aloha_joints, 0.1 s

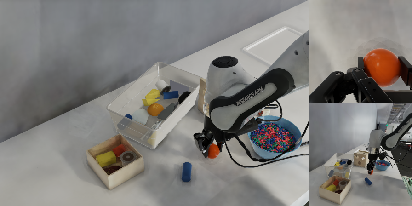R joints 9 -8 -2 -152 1 144 20, 411 60 41, 0 1 -100, 20 98 1, 49. Camera -175 748 993, 60 -47 -65, -61 -79 0
[0.165, -0.144, -0.026, -2.659, 0.010, 2.520, 0.342, 0.56]

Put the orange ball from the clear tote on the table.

[0.163, -0.107, -0.016, -2.648, -0.014, 2.549, 0.387, 0.09]
